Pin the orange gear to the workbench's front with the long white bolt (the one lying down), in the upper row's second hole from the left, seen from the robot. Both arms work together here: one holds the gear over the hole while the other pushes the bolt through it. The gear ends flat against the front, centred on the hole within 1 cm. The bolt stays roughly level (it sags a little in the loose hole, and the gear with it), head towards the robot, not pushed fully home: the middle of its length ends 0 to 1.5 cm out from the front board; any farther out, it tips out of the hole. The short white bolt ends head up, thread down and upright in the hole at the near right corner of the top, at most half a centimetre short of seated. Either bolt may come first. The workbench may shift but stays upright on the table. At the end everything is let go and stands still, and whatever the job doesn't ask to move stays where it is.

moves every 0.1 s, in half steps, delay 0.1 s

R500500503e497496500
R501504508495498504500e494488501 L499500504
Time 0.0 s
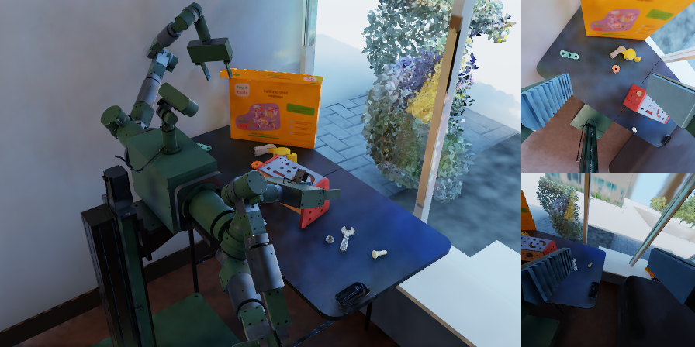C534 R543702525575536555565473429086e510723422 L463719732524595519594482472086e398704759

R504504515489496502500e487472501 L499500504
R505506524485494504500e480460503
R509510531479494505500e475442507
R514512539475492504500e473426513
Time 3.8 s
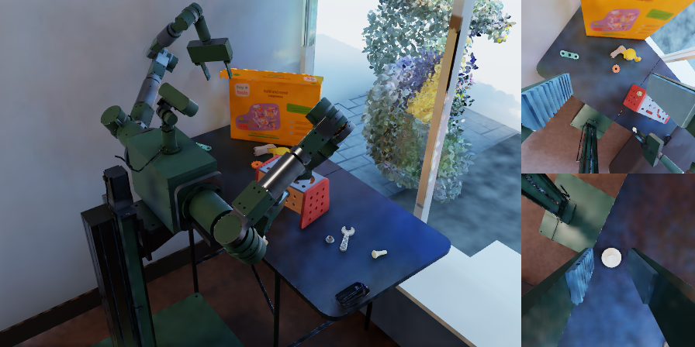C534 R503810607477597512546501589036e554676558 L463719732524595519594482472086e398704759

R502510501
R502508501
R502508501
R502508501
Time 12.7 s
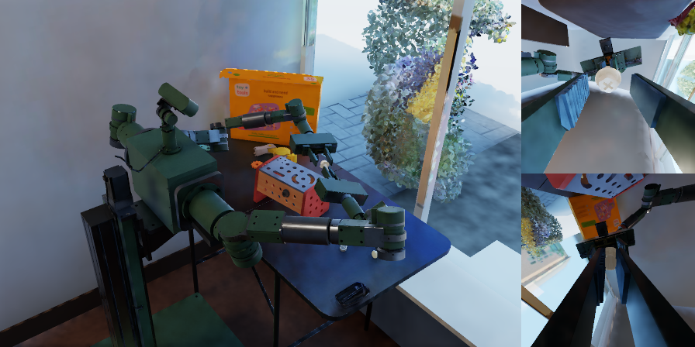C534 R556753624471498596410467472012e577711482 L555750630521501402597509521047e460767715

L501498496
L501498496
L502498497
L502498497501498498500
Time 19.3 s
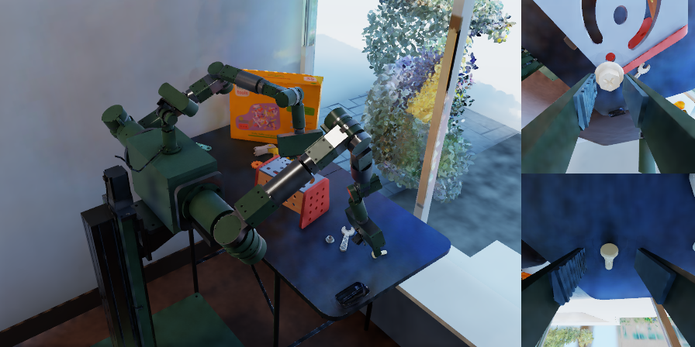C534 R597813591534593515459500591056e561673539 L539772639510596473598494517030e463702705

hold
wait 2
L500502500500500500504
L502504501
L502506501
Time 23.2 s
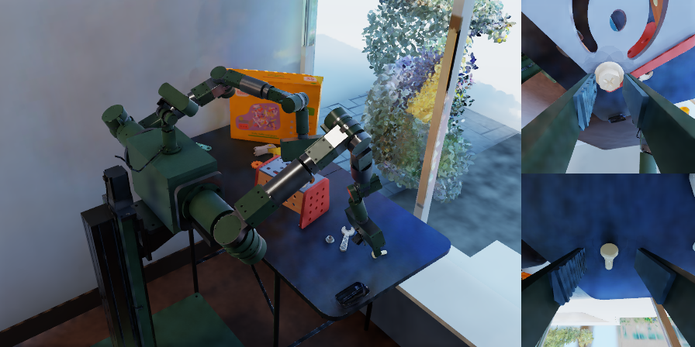C534 R597813591534593515459500591056e561673539 L541778640507596474599498517030e466705702

L500508500
L500508500502500501500
L500506500
L498506499
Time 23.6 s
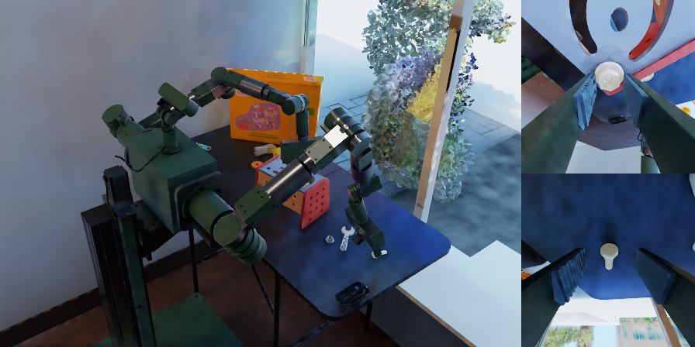C534 R597813591534593515459500591056e561673539 L541779640506597475599498517030e466705702

L500504500
L500504500
L500506500
L500506500
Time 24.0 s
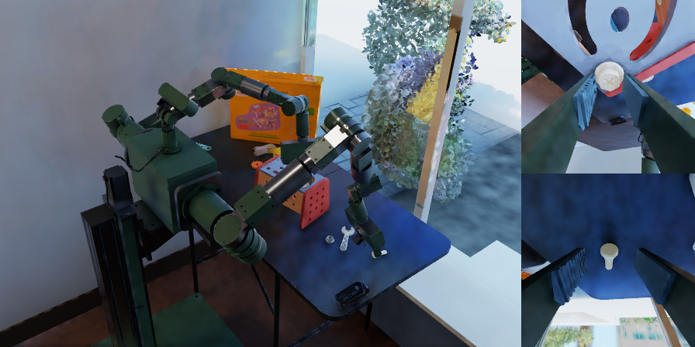C534 R597813591534593515459500591056e561673539 L541780640506597475599498517030e466706702

L500504500
L500504500
L500504500
L500506500
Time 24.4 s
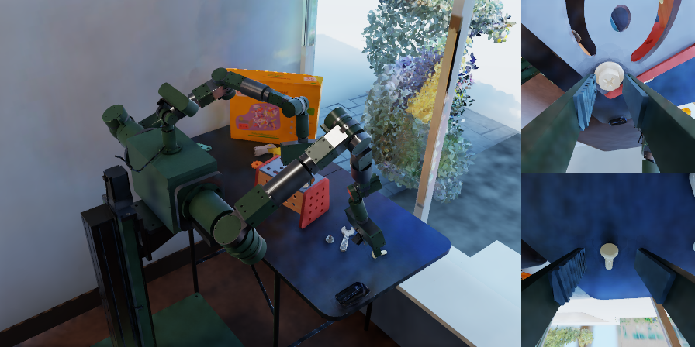C534 R597813591534593515459500591056e561673539 L541781640506597475599498517030e467706702

L500506500
hold
hold
hold
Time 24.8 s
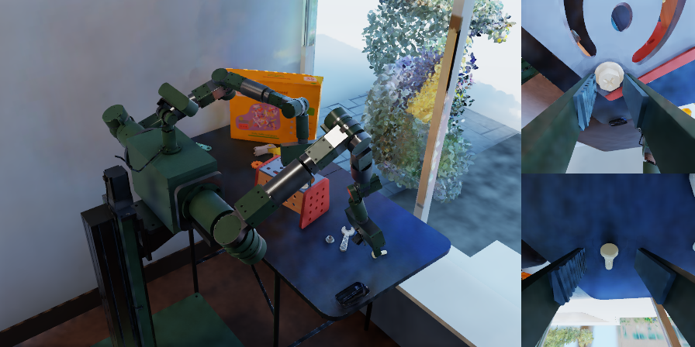C534 R597813591534593515459500591056e561673539 L541782640506597475599498517030e467707702

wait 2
L500488500500500500538
L500476500500500500538
L500472500500500500523
L500470500
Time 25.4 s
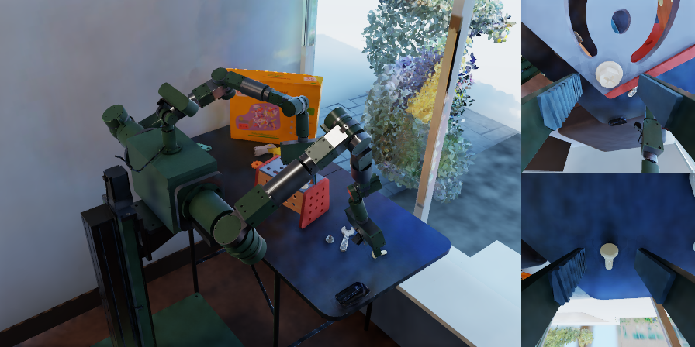C534 R597813591534593515459500591056e561673539 L541779640506597475598499517068e466705702

L500470500
L501472498
L501478498
L500490500
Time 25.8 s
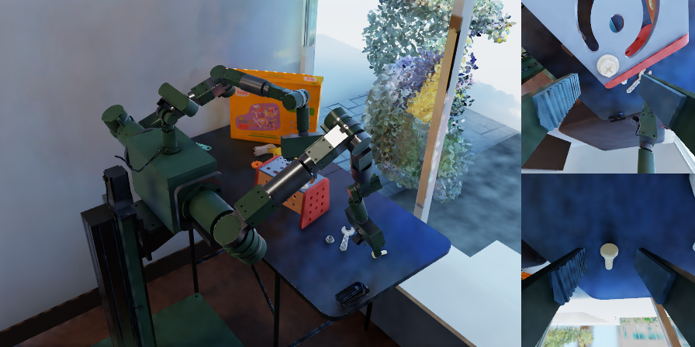C534 R597813591534593515459500591056e561673539 L541773640506597475598499517068e466703701

hold
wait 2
L505500511502502497500e495496506
L520504541508508486500e488488521
L535506582517514473500e474476540
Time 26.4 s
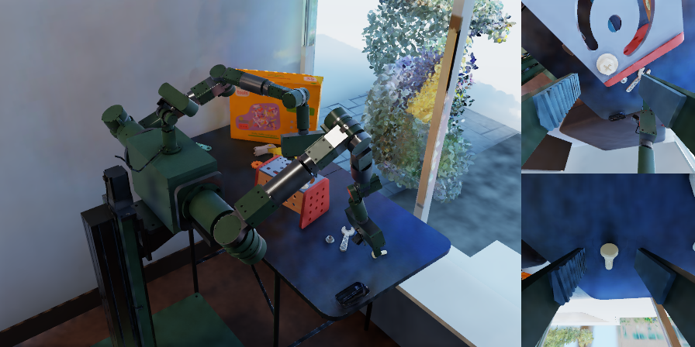C534 R597813591534593515459500591056e561673539 L543773643509597477599494514068e464701704

L544504623526522464500e460468555
L546500652532530459500e446460567
L535494663535538459500e435458574
L518492666538544461500e422458577
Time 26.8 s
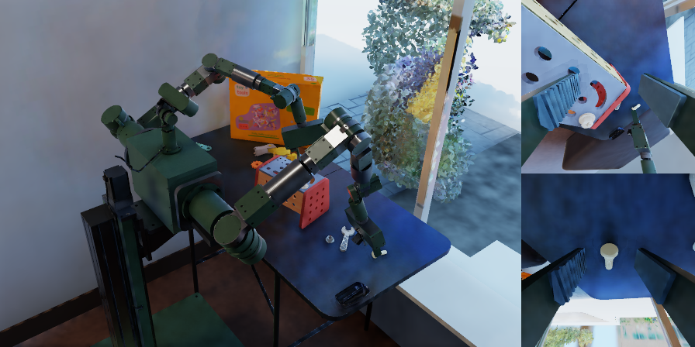C534 R597813591534593515459500591056e561673539 L551774669531595491594468491068e455695714

L503490657540548462500e415460577
L481494636539552469500e409466572
L462498611536552474500e408472567
L450502580529550477500e408478559
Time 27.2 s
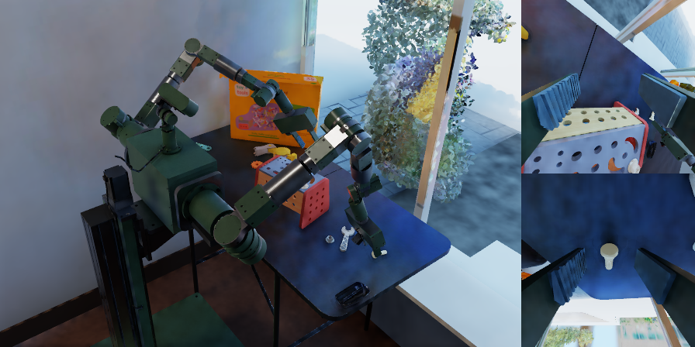C534 R597813591534593515459500591056e561673539 L549774702556583501567455441068e436687731

L443504552523548482500e414484551
L446506530518540486500e429490540
L458504514511528488500e446494527
L474502506505516494500e468498517
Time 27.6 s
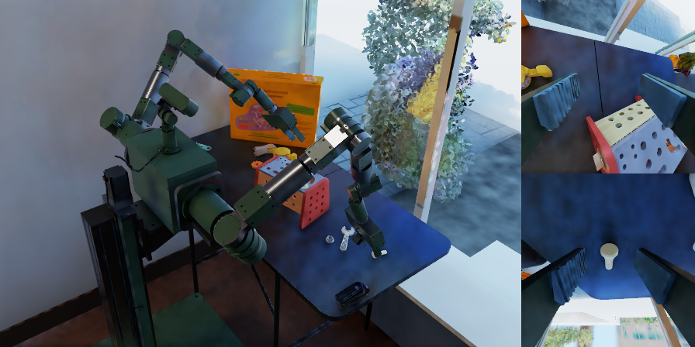C534 R597813591534593515459500591056e561673539 L539776710564577494542459419068e422684739

L490500503501506498500e488498506
hold
hold
hold
